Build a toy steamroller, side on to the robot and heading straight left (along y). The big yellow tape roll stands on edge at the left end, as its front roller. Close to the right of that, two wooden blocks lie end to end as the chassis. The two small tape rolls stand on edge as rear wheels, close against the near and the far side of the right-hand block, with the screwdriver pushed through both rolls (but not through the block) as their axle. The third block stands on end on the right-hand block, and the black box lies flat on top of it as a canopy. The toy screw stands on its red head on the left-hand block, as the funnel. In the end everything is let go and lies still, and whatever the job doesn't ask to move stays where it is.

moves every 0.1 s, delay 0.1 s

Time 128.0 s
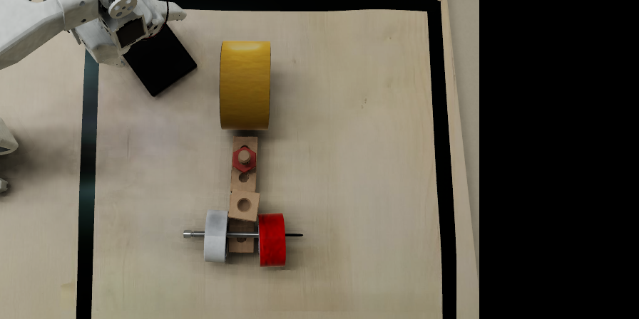C582 R473629302492599493420489442075

hold
hold
R499509500499502501500
R497518500497502503500
R497513500498501502500
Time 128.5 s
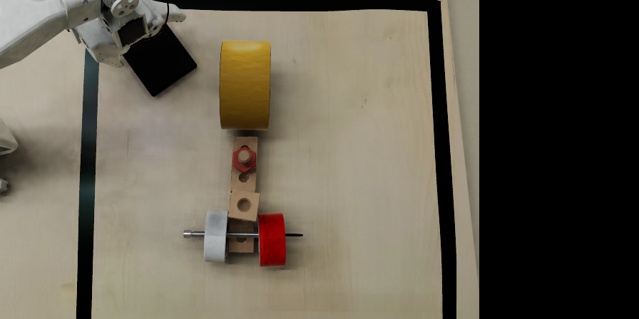C582 R472631302490599491419486443075

R501506502500500500493
R506504505501500499493
R504503503500500499495
R502500502
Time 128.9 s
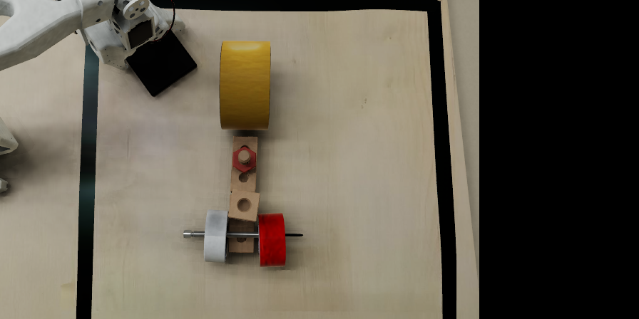C582 R473634302488599490419484444069

R501500500501500499460
R501500500501500499460
R501500500500500500460
R501500500500500500460
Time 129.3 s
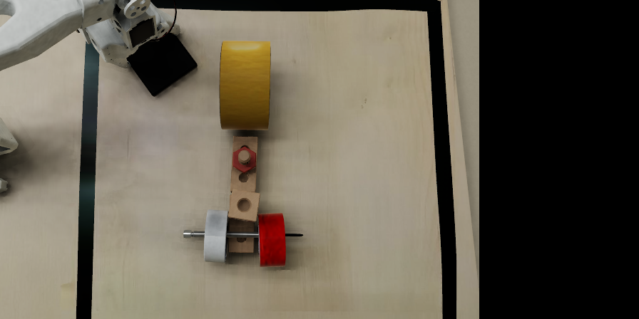C582 R473634303489599490419485444059

R500500500500500500460
R499493500
R499486499
R501484498500501500490
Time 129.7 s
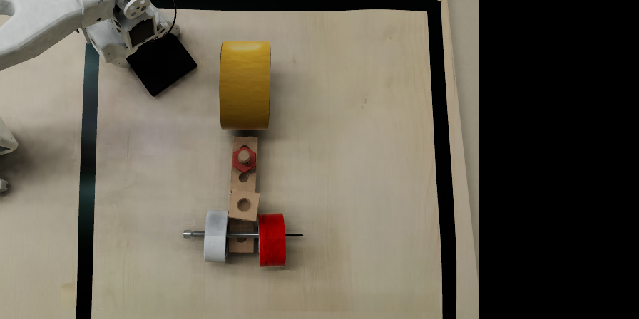C582 R473633302488599490419485444059

R504483499501502499490
R503489499
R503496500
R501499500
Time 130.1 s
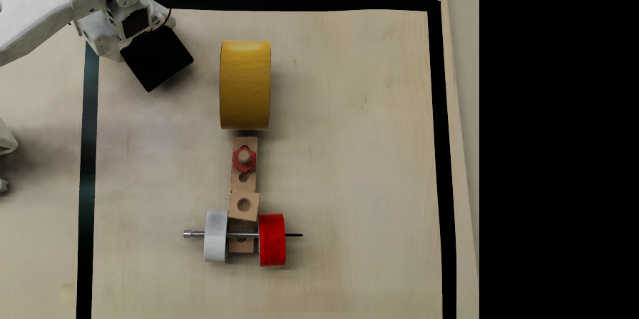C582 R473629302488599490419485444059

R501498500
R501498500
R501499500
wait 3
R501499500502479502490
R501499500505459505490
R501500499506454505490
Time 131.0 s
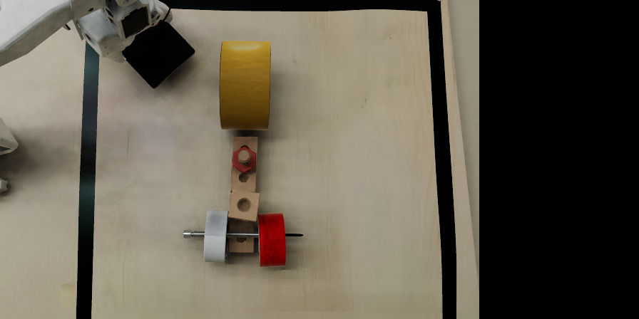C582 R473628303489599491433486427059

R500501498505453505490
R500501499505453505490
R500501499505453505490
R507482496505471500490
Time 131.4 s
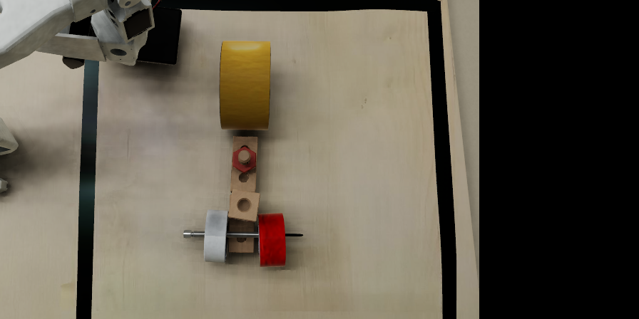C582 R473628303490599491499491400059

R513463494506489495490
R518465493508492489490
R519474490508491487490
R520480487506490488490
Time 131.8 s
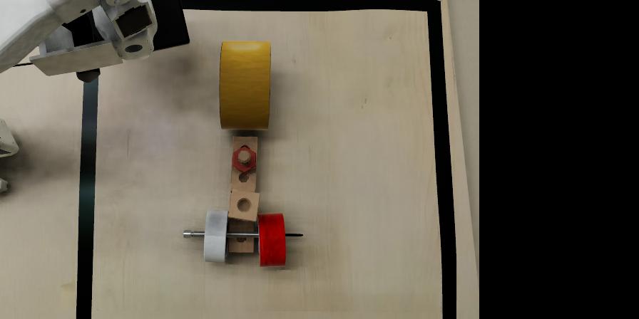C582 R478616301500600498522498403059

R522482485504489488490
R524486481502488489490
R525488478500488489490
R524491475498488491490
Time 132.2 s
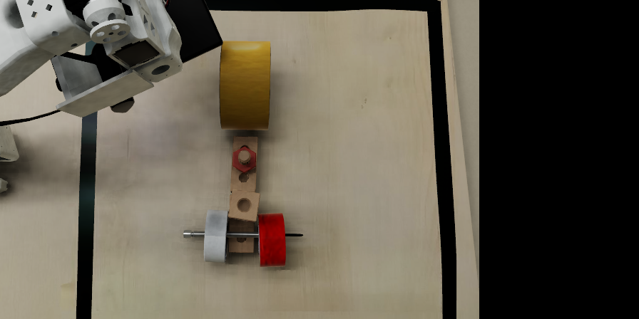C582 R488609294518598505539497408059

R523494473496487492490
R513497484497493495490
R513498483497493495490
R519498475494489492490
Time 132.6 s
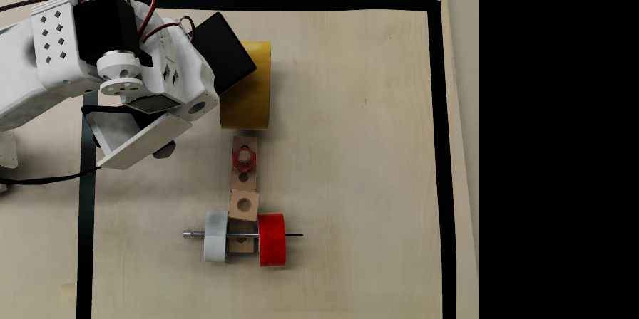C582 R495606285528596503551488415059

R515498479496493494490
R512499479495493495490
R515499472492489494490
R511500477494494497490
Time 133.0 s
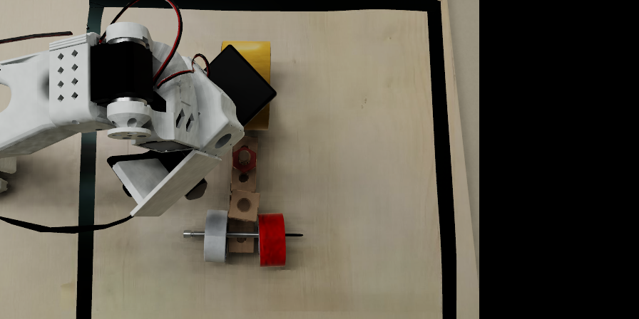C582 R501605276535594500561477424059

R509501478494494497490
R509502473492491496490
R507501475493494497490
R506503481494495498490
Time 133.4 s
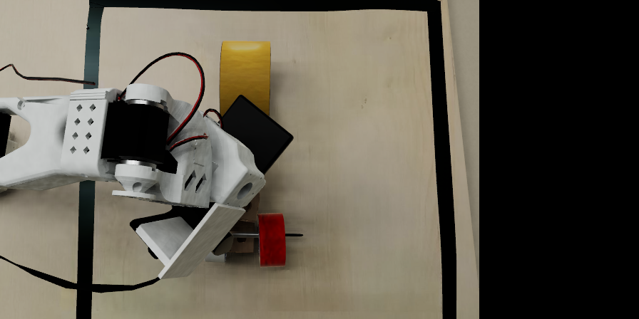C582 R504605266540591495567467434059

R505505483495495500490
R504505484496496500490
R503504488496497500490
R501504491498498501490
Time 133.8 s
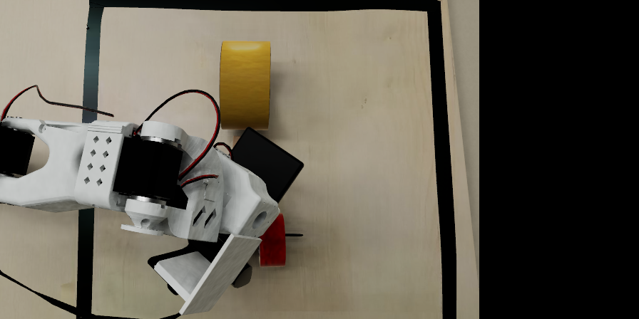C582 R507606259543590491570460441059

R500505495
R500507497500499503490
R499508497500499503490
R499510496500499504490
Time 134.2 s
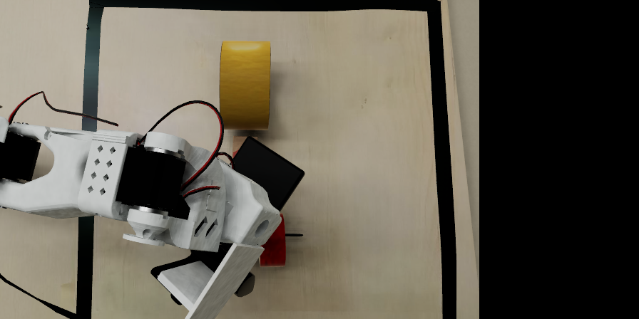C582 R507608258542590491571461442059

R499510496500499504490
R500507498
R500503498
R499501498
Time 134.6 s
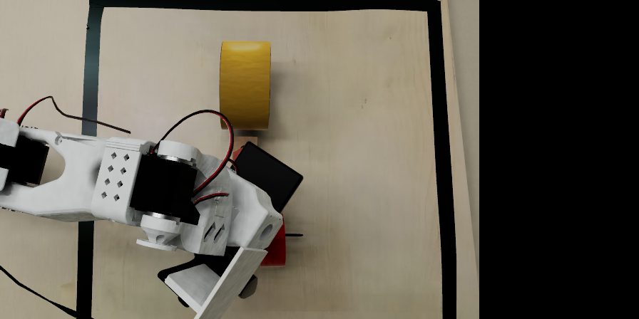C582 R507610257540591491572463442059

R499502499
R500501498
R500501498
hold
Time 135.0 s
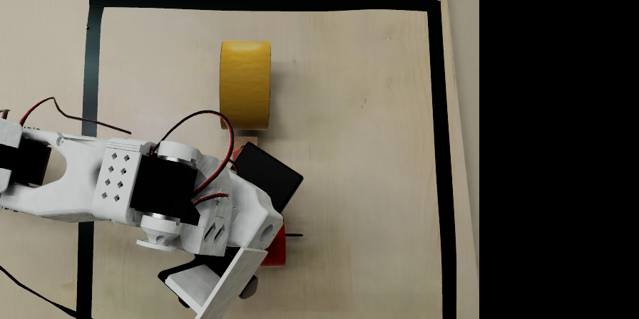C582 R507610257540591491573463442059

hold
hold
R499502500500500501514
R498502500500500502514
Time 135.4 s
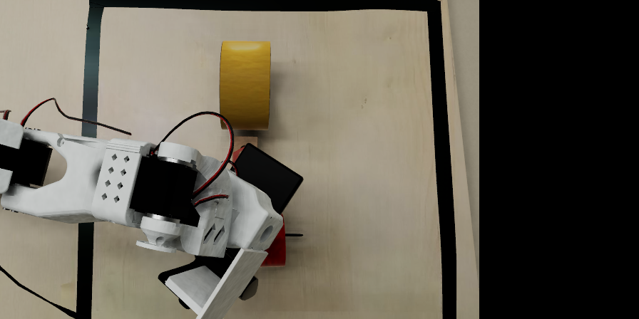C582 R507610257540591491573462443059

R500500499500500500512
R502499497500501498500
R502499498
hold
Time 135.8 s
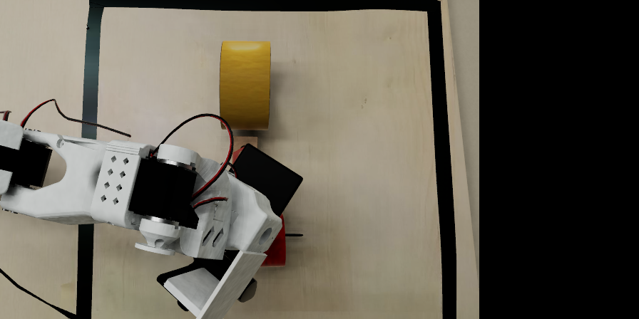C582 R507610257539591490573463442071

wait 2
R499496500
R498492501500500498500
R494494501499500497500
R490498502
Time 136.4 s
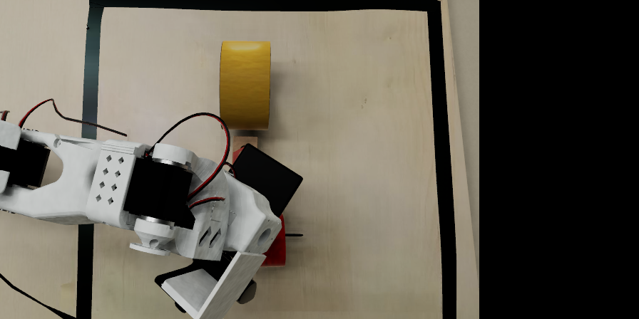C582 R507608257542590490572460443071

R482504504
R478503505
R475502505
R477503505501500503500
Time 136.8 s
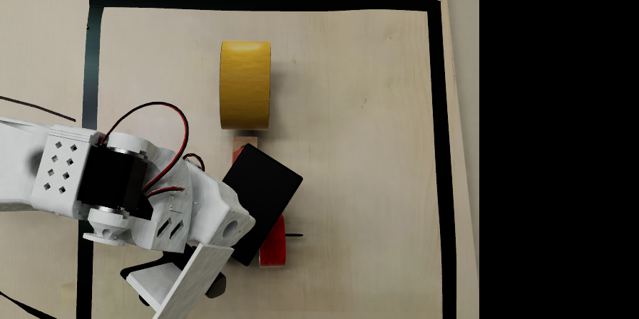C582 R500607258543590490571459443071

R483502503
R487501502
R487501503
R489502503
